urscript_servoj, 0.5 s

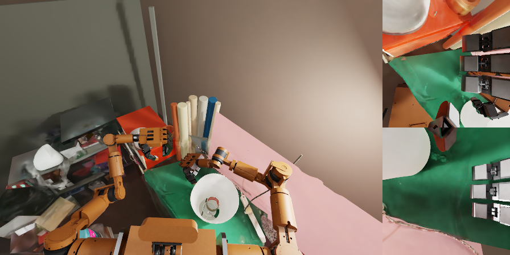R joints -8 78 2 -74 71 44 10, 455 -88 94, -53 -54 -65, -84 20 51, 61, tips -133 -48 135, -161 -117 131, -138 -145 128, -116 -172 116. L joints -135 -94 -110 74 -73 -100 -116, 512 142 287, -17 13 -98, 81 -54 -21, 39, tips -134 63 126, -134 106 125, -110 133 124, -85 157 114. Camera -52 -51 1210, 66 0 -75, 3 -100 3
servoj([-0.1374, 1.3610, 0.0340, -1.2989, 1.2359, 0.7659, 0.1741]) # right
rq_move(118) # right
set_thumb([-0.133, -0.048, 0.135]) # right
set_index([-0.161, -0.117, 0.131]) # right
set_middle([-0.138, -0.145, 0.128]) # right
set_ring([-0.116, -0.172, 0.116]) # right
servoj([-2.3641, -1.6427, -1.9142, 1.2926, -1.2693, -1.7487, -2.0250]) # left
rq_move(174) # left
set_thumb([-0.134, 0.063, 0.126]) # left
set_index([-0.134, 0.106, 0.125]) # left
set_middle([-0.110, 0.133, 0.124]) # left
set_ring([-0.085, 0.157, 0.114]) # left

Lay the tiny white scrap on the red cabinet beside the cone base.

halt
